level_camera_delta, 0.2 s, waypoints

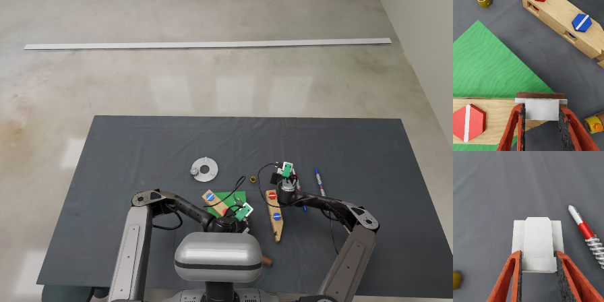R 241 1111 496, 14 71 69, 96 6 -26, 25. L 43 1041 272, 35 86 37, 71 1 -70, 25. Camera 1212, -1 87 50, 100 2 0

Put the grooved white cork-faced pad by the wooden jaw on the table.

R503495499500502500475 L500500500500500500475
